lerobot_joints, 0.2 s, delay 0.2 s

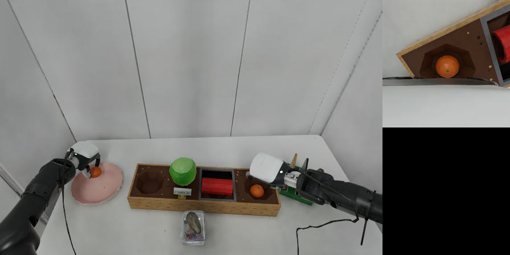R joints -64 -64 83 -9 -35 1 8, 489 -217 125, 6 -3 -100, 50 87 1, 56, tips -62 114 176, -56 193 166, -41 122 106, -58 127 97, -85 124 93. L joints -56 51 -65 48 26 -13 -12, 599 426 75, 3 14 -99, 97 -26 0, 44, tips -5 120 187, -5 185 181, 5 124 115, 24 129 113, 45 130 116. Camera 13 36 834, 74 -1 -68, -2 -100 -1
{"right_j1.pos": -63.9, "right_j2.pos": -64.3, "right_j3.pos": 83.2, "right_j4.pos": -9.2, "right_j5.pos": -34.9, "right_j6.pos": 0.7, "right_j7.pos": 7.8, "right_grip.pos": 59, "right_thumb_x.pos": -62.2, "right_thumb_y.pos": 114.0, "right_thumb_z.pos": 175.6, "right_index_x.pos": -55.7, "right_index_y.pos": 192.7, "right_index_z.pos": 166.4, "right_middle_x.pos": -40.7, "right_middle_y.pos": 122.1, "right_middle_z.pos": 105.8, "right_ring_x.pos": -58.4, "right_ring_y.pos": 126.7, "right_ring_z.pos": 97.0, "right_little_x.pos": -85.2, "right_little_y.pos": 123.8, "right_little_z.pos": 92.7, "left_j1.pos": -55.8, "left_j2.pos": 51.4, "left_j3.pos": -65.1, "left_j4.pos": 47.9, "left_j5.pos": 25.6, "left_j6.pos": -12.9, "left_j7.pos": -11.6, "left_grip.pos": 47, "left_thumb_x.pos": -4.8, "left_thumb_y.pos": 120.4, "left_thumb_z.pos": 187.5, "left_index_x.pos": -5.5, "left_index_y.pos": 184.8, "left_index_z.pos": 181.4, "left_middle_x.pos": 4.7, "left_middle_y.pos": 123.7, "left_middle_z.pos": 114.7, "left_ring_x.pos": 23.5, "left_ring_y.pos": 129.5, "left_ring_z.pos": 112.7, "left_little_x.pos": 44.6, "left_little_y.pos": 130.0, "left_little_z.pos": 116.3}

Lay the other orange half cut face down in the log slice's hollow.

{"right_j1.pos": -63.9, "right_j2.pos": -64.3, "right_j3.pos": 83.2, "right_j4.pos": -9.2, "right_j5.pos": -34.9, "right_j6.pos": 0.7, "right_j7.pos": 7.8, "right_grip.pos": 66, "right_thumb_x.pos": -62.1, "right_thumb_y.pos": 114.2, "right_thumb_z.pos": 175.6, "right_index_x.pos": -55.7, "right_index_y.pos": 192.5, "right_index_z.pos": 166.4, "right_middle_x.pos": -40.7, "right_middle_y.pos": 122.1, "right_middle_z.pos": 105.8, "right_ring_x.pos": -58.4, "right_ring_y.pos": 126.7, "right_ring_z.pos": 97.0, "right_little_x.pos": -85.2, "right_little_y.pos": 123.8, "right_little_z.pos": 92.6, "left_j1.pos": -55.7, "left_j2.pos": 51.6, "left_j3.pos": -64.8, "left_j4.pos": 47.4, "left_j5.pos": 25.4, "left_j6.pos": -12.2, "left_j7.pos": -11.4, "left_grip.pos": 0, "left_thumb_x.pos": -4.8, "left_thumb_y.pos": 120.3, "left_thumb_z.pos": 187.5, "left_index_x.pos": -5.5, "left_index_y.pos": 184.7, "left_index_z.pos": 181.3, "left_middle_x.pos": 4.7, "left_middle_y.pos": 123.7, "left_middle_z.pos": 114.7, "left_ring_x.pos": 23.5, "left_ring_y.pos": 129.5, "left_ring_z.pos": 112.7, "left_little_x.pos": 44.6, "left_little_y.pos": 130.0, "left_little_z.pos": 116.3}
